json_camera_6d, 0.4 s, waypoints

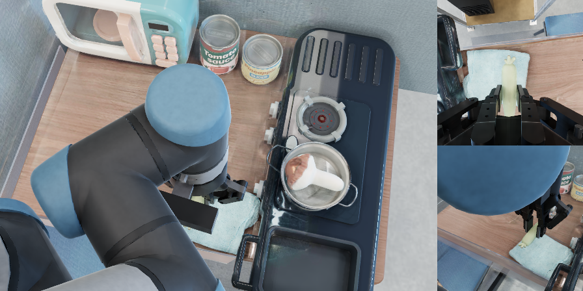R -27 68 714, 0 37 93, -95 -29 11, 20. Camera 758, 0 -37 -93
{"arm": {"position": [-0.027, 0.068, 0.714], "rotation": [-0.307, 0.882, -0.357, -0.952, -0.285, 0.114], "gripper": 0.020}}

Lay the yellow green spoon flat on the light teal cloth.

{"arm": {"position": [-0.011, 0.093, 0.747], "rotation": [-0.307, 0.880, -0.362, -0.952, -0.285, 0.113], "gripper": 0.000}}
